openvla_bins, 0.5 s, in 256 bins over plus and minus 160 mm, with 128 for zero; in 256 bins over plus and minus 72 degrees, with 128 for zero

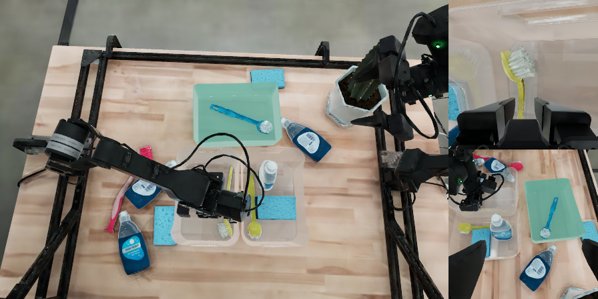R 250 -91 630, -68 18 71, 6 -95 30, 79. L -4 166 894, 25 35 91, -97 2 26, 24. Camera 939, 0 -30 -95

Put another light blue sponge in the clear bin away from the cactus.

90 47 153 128 128 127 254 130 40 89 138 142 140 78
